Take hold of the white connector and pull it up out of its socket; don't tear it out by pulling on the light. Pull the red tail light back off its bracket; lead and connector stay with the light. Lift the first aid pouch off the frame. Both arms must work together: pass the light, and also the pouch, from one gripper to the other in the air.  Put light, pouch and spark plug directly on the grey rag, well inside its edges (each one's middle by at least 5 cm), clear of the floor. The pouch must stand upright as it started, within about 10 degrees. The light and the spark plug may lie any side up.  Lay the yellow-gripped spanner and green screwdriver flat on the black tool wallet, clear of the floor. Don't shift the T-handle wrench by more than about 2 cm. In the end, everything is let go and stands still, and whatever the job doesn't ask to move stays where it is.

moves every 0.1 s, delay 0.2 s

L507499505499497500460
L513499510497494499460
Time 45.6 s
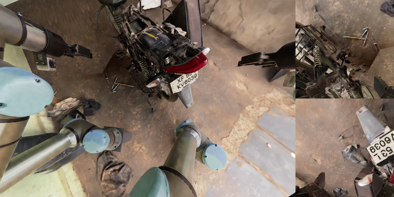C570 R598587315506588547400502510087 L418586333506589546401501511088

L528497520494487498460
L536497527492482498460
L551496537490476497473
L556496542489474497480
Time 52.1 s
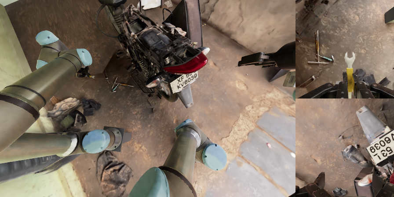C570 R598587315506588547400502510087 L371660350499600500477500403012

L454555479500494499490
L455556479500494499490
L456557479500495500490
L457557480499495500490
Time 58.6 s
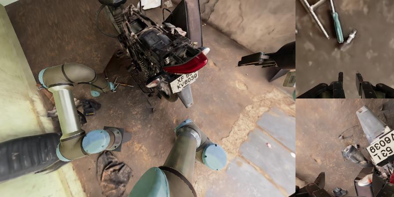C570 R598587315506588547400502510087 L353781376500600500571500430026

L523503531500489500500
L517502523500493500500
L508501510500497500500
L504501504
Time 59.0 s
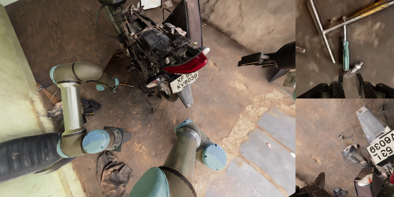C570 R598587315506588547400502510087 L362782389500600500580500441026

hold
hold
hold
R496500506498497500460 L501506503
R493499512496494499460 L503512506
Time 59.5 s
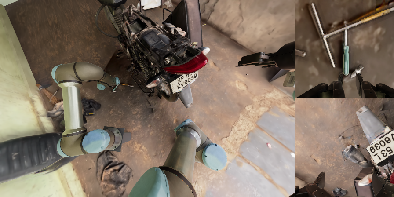C570 R598587315506588547400502510087 L364783391500600500581500442026

R485498526492487499460 L507523514
R481497535489482499465 L510531518500499500500
R472497548484475498479 L510538519
R468496553482472497490 L509540516
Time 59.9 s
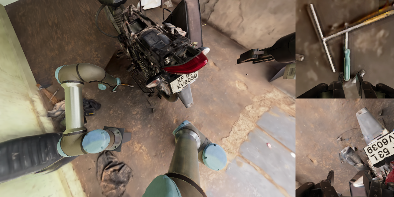C570 R595586321502591541400503499052 L365788394500600500582500442026

R461498557482471497500 L505532509
R458499556483472497500 L502524503
R452502553485474496500 L500513499
R449504549488476495500 L500509500
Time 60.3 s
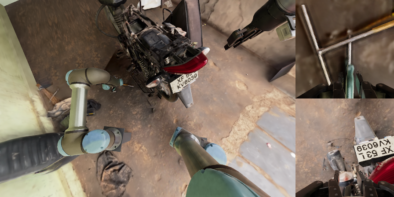C570 R582585341495598520407502464036 L368801399500600500582500443026

R452506540491480495500 L500504501500500500474
R458506533493484495500 L500502501500500500474
R470505523495489497500 L500501500500500500475
R478504516497492498500 L500500500500500500485
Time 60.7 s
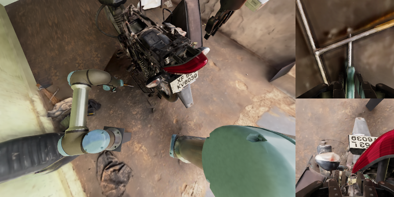C570 R564586358498600504421500438036 L368804399500600500582500443021

R490502508499496499500 L500500500500500500485
R496501503 L500500500500500500485
hold
hold
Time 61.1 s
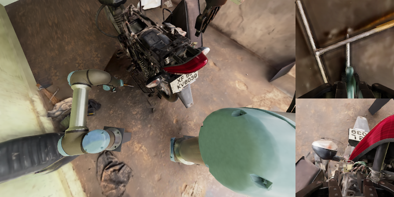C570 R557587363500600500427500431036 L368804399500600500582500443016

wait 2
R500506501 L500498499497500502490
R500513501 L500495499494500504490
R501525502 L499492498492500506490
R501532502 L498489501492500506490
R501530501 L493489495495500505490
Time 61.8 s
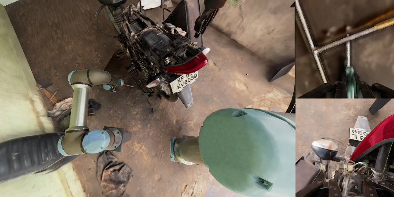C570 R557591363500600500427500431036 L368804398497600495582499443016

R500523500 L489490488497500503490
R500513500 L488477486500500500490
R500509500 L489462490502500499490
R500503500500500500463 L479453481506500496490
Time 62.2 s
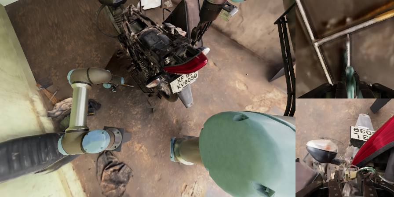C570 R557601364500600500427500432036 L365800393492599488582500443016

R500502500500500500463 L467455467509501494490
R500500500500500500464 L455465454508506494490
R500500500500500500478 L453473452507512496490
R501500501500500500484 L450486449503519498490
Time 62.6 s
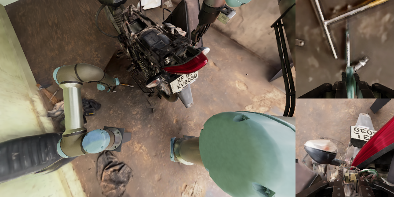C570 R557602364500600500427500431019 L357786384497600495582499442016

R501500501500500500484 L449491449502523499490
R501500501500500500484 L448496448500526499490
L448497448501526500490
L448498447501526500490
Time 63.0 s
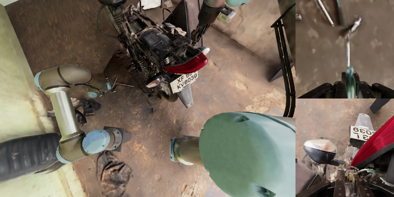C570 R557602363500600500427500431016 L336781362500600499562499421016

L448498447501526500490
L447498447500525500490
L447499447500524500490
L449503447500519500490
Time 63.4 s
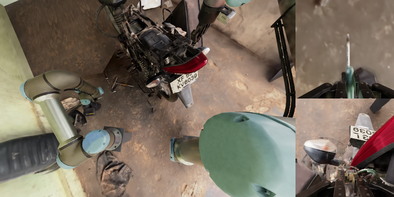C570 R557602363500600500427500431016 L320781345500600500536499407016

L449507446500515500490
L457512452500508500490
L462514457500504500490
L474512470
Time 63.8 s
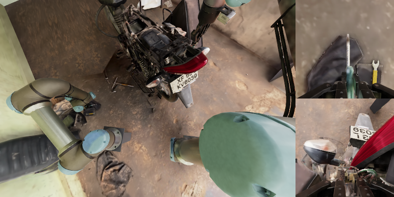C570 R557602363500600500427500431016 L301783325500600499514499401016

L481508478
L492503491
L496501496
hold
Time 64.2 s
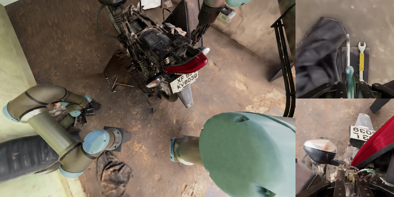C570 R557602363500600500427500431016 L291787313500600499512499401016

hold
R501495501 L499507500
R501489501 L498513500
R502484501 L495525500
R501484500 L493531500
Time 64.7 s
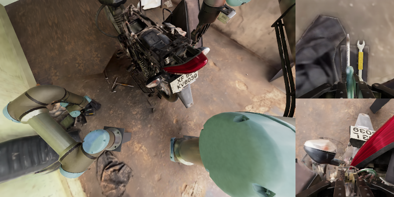C570 R557601364500600500427500431016 L291789313500600499512499401016

R507491500497500505490 L493529499
R512497499494500509490 L495522499
R515504500492500512490 L497512499
R514506500492500512490 L498509500
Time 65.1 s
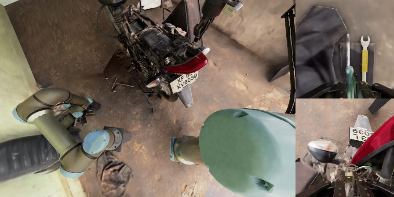C570 R559597363497600498427496432016 L289798313500600499512499401016

R512513500492500512490 L499503500500500500514
R509517499492500512490 L499502500500500500509
R505523499492500512490 L500500500500500500509
R504525500492500513490
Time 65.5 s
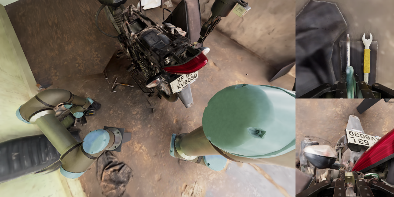C570 R564601363480597486430476433016 L288801313500600499512499401023

R502523500493500511490
R502520500494500509490
R501510500496500504490
R501505500
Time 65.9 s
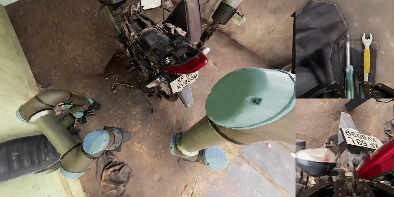C570 R565609363467592478434460436016 L288801313500600499512499401025

hold
hold
hold
R500500500500500500514 L500493500
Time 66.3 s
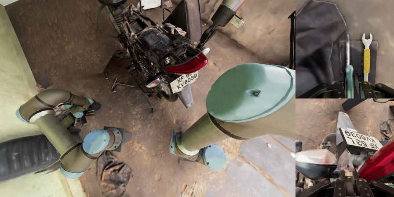C570 R565610363465591476435458437016 L288801313500600499512499401025

R500500500500500500510 L500486500
R500500500500500500510 L503471504501500500509
L506461509501500500509
R502494502 L521456523501500501509
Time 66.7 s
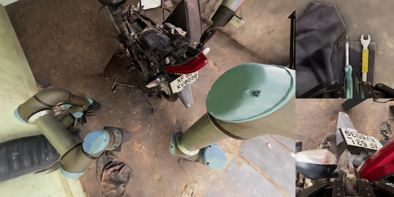C570 R565610363465591476435458437027 L289797313500600499512499401025

R505487504 L532458534
R509473506 L543469544
R512463506501501498500 L545478546
R500456493507503489506 L550492548500499500500
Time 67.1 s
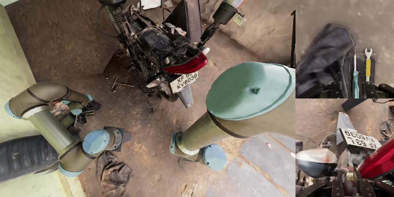C570 R567605364465591476435458437026 L299782324500600500512500401034

R487455479512506480506 L551498548
R471458466516508474506 L551504548
R468462464516508474500 L552506547
R464480465511506483500 L552507546500499500500
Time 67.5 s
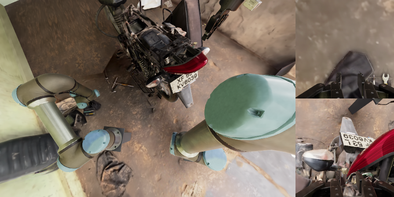C570 R565591360480597487426476437032 L316781339500600500513500401034

R464493470505503491500 L552507547
R472503479 L551507547500498500500
R480503485 L551507547
R491502493 L551507546
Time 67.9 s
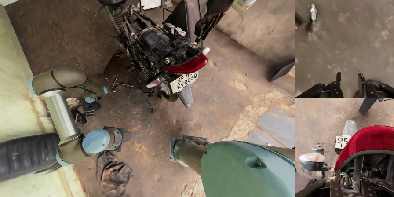C570 R552585348499600499419499441032 L335783357500600500513500401034

R495500497 L551507545
L545507539
L539506534500499500500
L527504524
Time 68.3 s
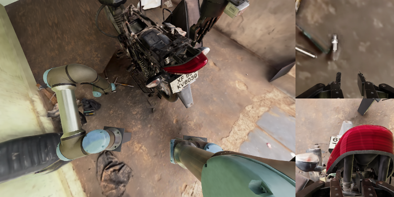C570 R549586346500600499419500441032 L354786374500600500514500401034

L519502517
L508501507
L504501503
hold
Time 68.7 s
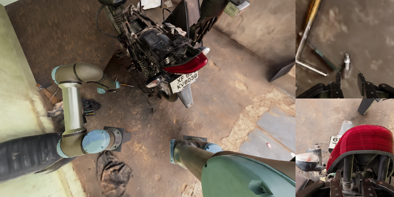C570 R549586346500600499419500441032 L364787383500600500515500401034

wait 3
R500506499 L503508500
R500512499 L506515501500499500500
R499523498 L510529502
R499529499 L512538503500498500500
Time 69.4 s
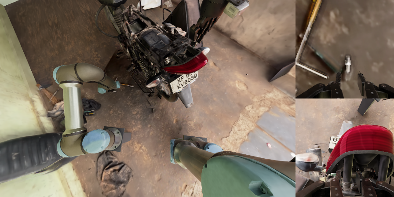C570 R549587345500600499419500441032 L365789383500600500515500401034

R499527499 L508537501
R500520500 L503528501
R500512499 L500515500
R500509499 L500510500
